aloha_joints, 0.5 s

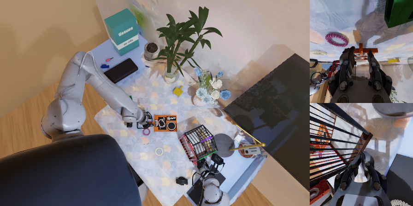R joints -21 -53 -8 -64 12 -17 27, 490 -109 17, 24 67 -70, 50 -71 -50, 0. L joints 36 -23 6 -120 -160 -34 29, 305 230 34, 37 -17 -91, 42 91 0, 35. Camera 230 -11 1020, 15 33 -93, 91 -41 0
[0.620, -0.406, 0.098, -2.092, -2.794, -0.589, 0.498, 0.29, -0.370, -0.917, -0.138, -1.114, 0.210, -0.295, 0.465, 0.00]

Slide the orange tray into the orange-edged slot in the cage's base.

[0.711, -0.450, 0.016, -2.034, -2.757, -0.566, 0.514, 0.25, -0.370, -0.917, -0.138, -1.114, 0.210, -0.295, 0.465, 0.00]
